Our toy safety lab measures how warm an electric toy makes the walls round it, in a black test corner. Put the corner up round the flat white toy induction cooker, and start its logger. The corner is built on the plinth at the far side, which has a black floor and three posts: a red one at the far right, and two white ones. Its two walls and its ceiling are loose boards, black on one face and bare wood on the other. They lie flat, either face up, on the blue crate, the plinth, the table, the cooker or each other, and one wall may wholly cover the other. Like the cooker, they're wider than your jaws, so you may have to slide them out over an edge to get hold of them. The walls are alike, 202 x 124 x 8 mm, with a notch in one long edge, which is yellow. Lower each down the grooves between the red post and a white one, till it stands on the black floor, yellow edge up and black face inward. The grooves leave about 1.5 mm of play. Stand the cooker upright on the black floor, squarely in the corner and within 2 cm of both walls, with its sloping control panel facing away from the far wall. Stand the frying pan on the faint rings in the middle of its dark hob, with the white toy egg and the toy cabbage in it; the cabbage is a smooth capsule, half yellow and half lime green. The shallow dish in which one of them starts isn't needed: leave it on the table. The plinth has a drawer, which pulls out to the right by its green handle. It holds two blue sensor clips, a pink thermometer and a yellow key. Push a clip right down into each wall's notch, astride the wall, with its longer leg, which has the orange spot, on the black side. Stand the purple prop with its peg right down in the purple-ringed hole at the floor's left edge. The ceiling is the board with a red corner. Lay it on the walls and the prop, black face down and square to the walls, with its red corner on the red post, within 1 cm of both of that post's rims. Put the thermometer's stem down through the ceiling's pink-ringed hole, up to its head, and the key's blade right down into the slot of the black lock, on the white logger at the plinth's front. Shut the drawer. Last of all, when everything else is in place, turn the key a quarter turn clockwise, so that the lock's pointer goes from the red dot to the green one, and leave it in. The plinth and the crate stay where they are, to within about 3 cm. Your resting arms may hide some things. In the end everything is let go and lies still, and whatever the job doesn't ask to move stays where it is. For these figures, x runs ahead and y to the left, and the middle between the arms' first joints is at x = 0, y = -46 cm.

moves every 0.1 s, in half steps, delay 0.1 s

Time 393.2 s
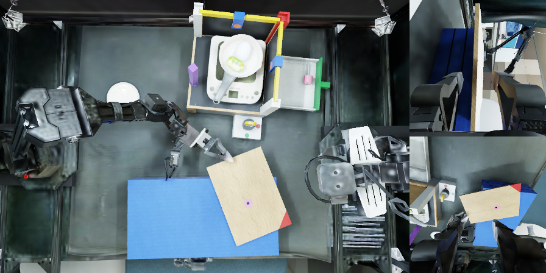C586 R565643242469595494514498401045 L526691244577508437505400494037

L525504484
L515502494
L508504500
L505502503
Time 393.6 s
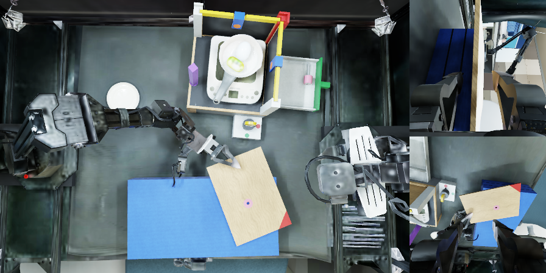C586 R565643242469595494514498401045 L530691240577508437505400494037

L503502503
hold
hold
L500502502500498502462
L500502502500500500462
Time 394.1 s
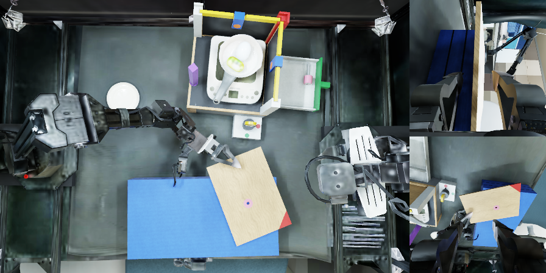C586 R565643242469595494514498401045 L531691241577509437506400493031

L500500500500500500476
L500500500500500500493
L500502500500500502494
L500502500500500502494
L498482500497500497494
L498462500494500493494
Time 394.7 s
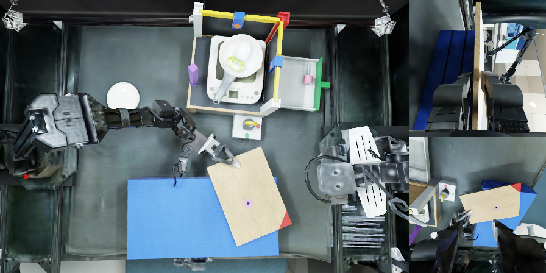C586 R565643242469595494514498401045 L531691241578508437506400494007

L498446500491500490494
L498432500491500488494
L498444499493500489495
L498456500496500491495
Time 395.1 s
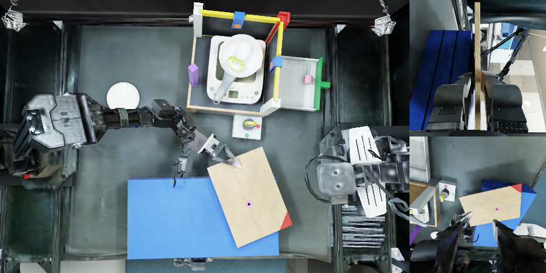C586 R565643242469595494514498401045 L531687241578504437503400497006

L498466500497500495495
L498470500499500494495
L498470500499500494495
L498470500499500494495
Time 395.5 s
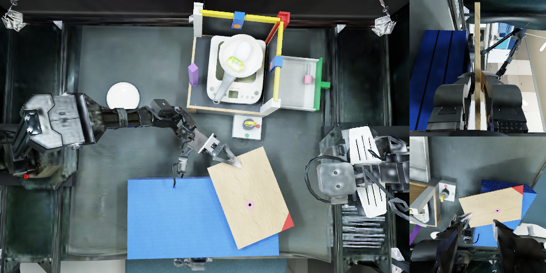C586 R565643242469595494514498401045 L531685241578503437502400498006

L498476500
L499486502
L498496500
hold
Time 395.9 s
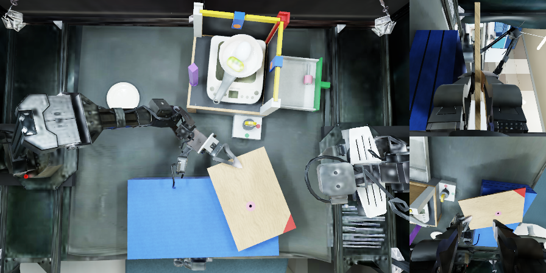C586 R565643242469595494514498401045 L531682240578501437500400499006

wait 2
L482466519500490500495
L466434539500480500495
L459428559502474500495
L458446572502470500495
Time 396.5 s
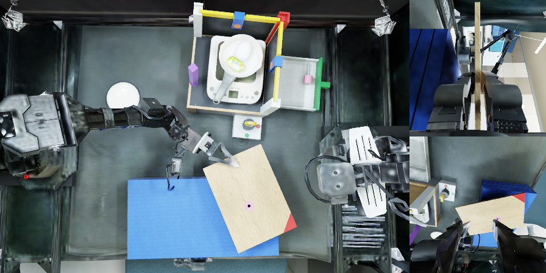C586 R565643242469595494514498401045 L527674242581500441499400500006

L458464576500468502495
L458472576500468502495
L461474577502468501495
L460478575502470501495
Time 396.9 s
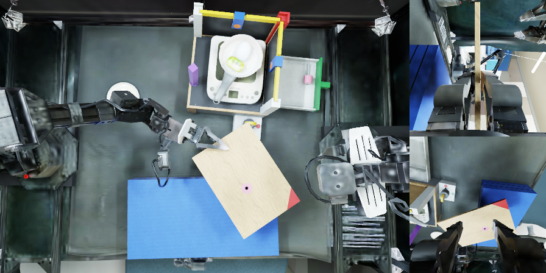C586 R565643242469595494514498401045 L520666254590499456499400500006

L463480579502468501495
L464482581500468502495
L467486578500468502495
L470488581500468502495
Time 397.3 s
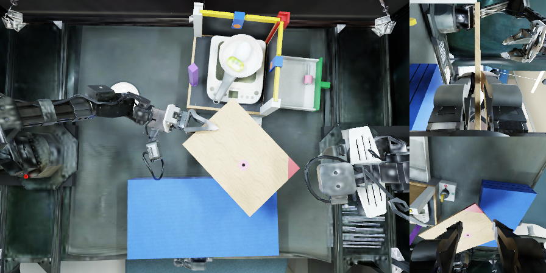C586 R565643242469595494514498401045 L513660266596499473499400500006

L472488583501468504495
L474490580501470504495
L475490584501468504495
L477492586501468504495
